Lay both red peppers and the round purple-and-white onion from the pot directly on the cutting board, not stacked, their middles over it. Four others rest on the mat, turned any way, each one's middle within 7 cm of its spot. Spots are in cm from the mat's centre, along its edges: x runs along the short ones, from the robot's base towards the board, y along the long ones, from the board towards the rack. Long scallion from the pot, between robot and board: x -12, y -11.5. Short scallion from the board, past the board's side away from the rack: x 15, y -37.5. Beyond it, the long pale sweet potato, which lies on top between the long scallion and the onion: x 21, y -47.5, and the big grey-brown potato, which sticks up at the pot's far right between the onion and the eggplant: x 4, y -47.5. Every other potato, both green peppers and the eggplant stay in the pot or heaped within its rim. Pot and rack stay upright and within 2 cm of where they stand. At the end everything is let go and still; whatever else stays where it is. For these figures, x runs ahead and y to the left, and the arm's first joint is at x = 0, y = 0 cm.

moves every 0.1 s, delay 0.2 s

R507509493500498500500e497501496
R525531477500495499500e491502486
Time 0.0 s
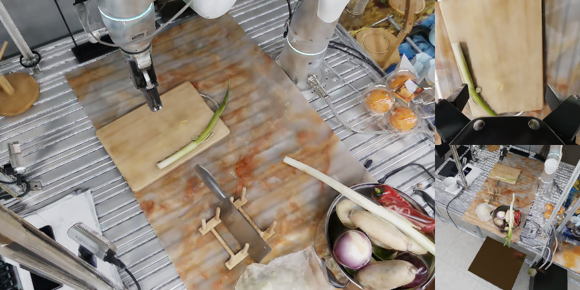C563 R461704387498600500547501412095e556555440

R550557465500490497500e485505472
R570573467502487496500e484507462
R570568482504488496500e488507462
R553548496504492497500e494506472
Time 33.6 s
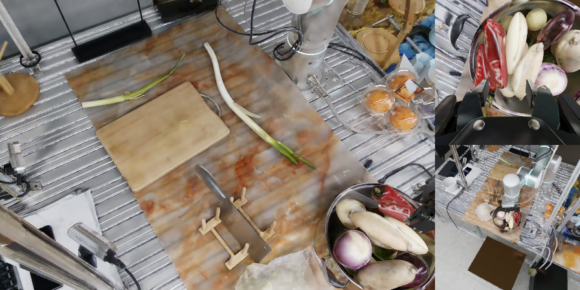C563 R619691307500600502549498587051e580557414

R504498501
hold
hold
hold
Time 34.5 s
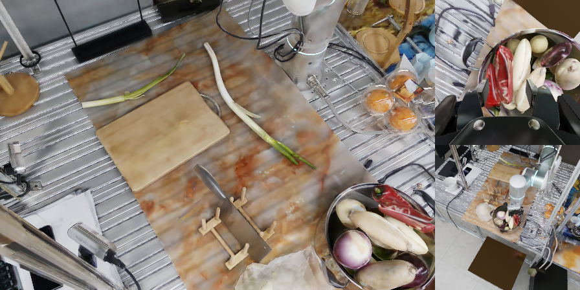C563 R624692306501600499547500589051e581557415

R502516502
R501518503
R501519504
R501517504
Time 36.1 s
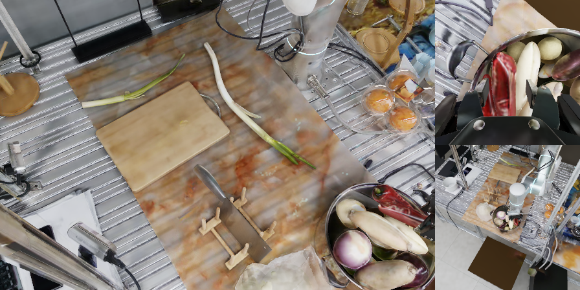C563 R625708307500600500546500589051e585560408

R501506502
R501506502
R501505502
R501504502
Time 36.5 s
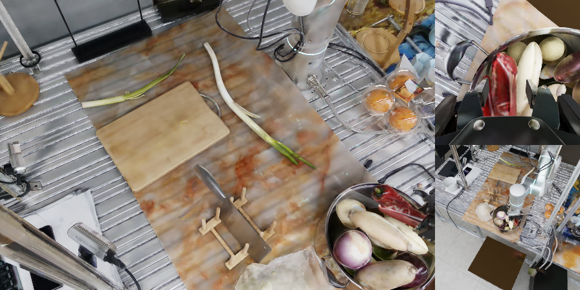C563 R625710307500600500546500589051e586560408

R502505502
R502505502
R501506502
R501505502
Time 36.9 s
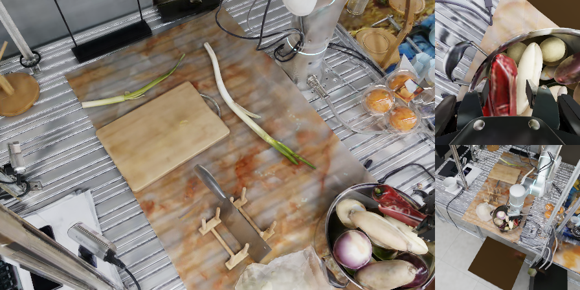C563 R625711307500600500546500589051e586560407

R501505502
R501504502
R501505502
R501505502
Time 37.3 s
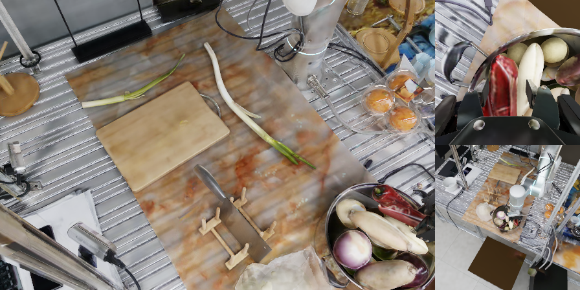C563 R625712307500600500546500589051e587561406

R501505502
R501503502
R501502502
R501502502
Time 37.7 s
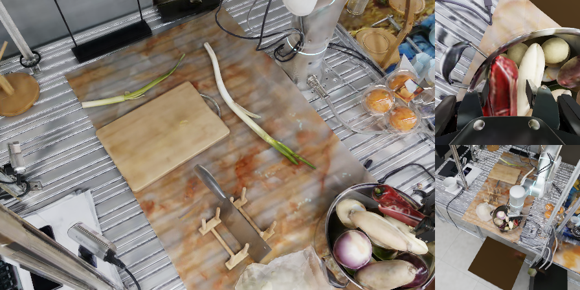C563 R625713307500600500546500589051e587561406

R501502502
R501501502
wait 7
R500500500500501500460
R500500500500501500460
R500500500500500500460
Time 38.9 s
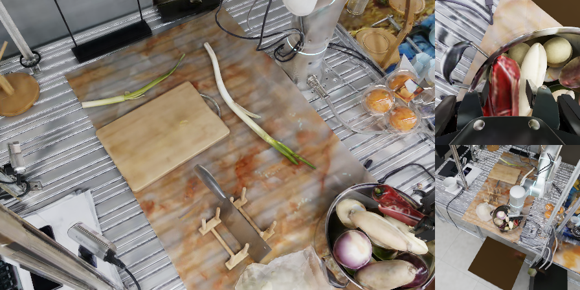C563 R625714307500600500547500588051e587561406

R500500500500500500464
R500500500500500500469
R500500500500500500469
R500500500500500500469
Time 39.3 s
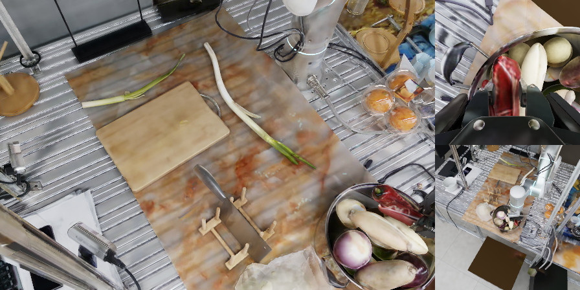C563 R625714307500600500547500588031e587561406

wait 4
R499494500
R499488500
R500484498
R500487497
R500486497
